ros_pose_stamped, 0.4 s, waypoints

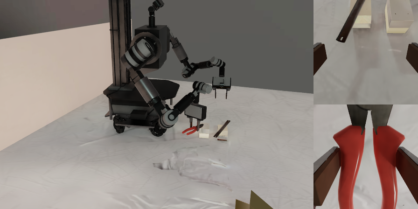R 406 -251 134, 0 0 -100, 85 -53 0, 47. L 578 162 225, 1 -71 -70, -100 -1 0, 74. Base. Camera 488 -2042 947, -17 92 -34, 98 18 0
right_pose: {position: {x: 0.4061, y: -0.2508, z: 0.1342}, orientation: {x: 0.875, y: 0.484, z: -0.002, w: 0.001}}
right_gripper: {position: 0.0471}
left_pose: {position: {x: 0.5776, y: 0.1620, z: 0.2254}, orientation: {x: 0.656, y: -0.648, z: 0.274, w: 0.273}}
left_gripper: {position: 0.0738}
base: {forward: 0.0000, left: 0.0000, turn_left: 0.000}

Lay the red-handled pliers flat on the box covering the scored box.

right_pose: {position: {x: 0.4515, y: -0.1208, z: 0.1346}, orientation: {x: 0.759, y: 0.651, z: -0.002, w: 0.001}}
right_gripper: {position: 0.0279}
left_pose: {position: {x: 0.5776, y: 0.1620, z: 0.2254}, orientation: {x: 0.656, y: -0.648, z: 0.273, w: 0.273}}
left_gripper: {position: 0.0740}
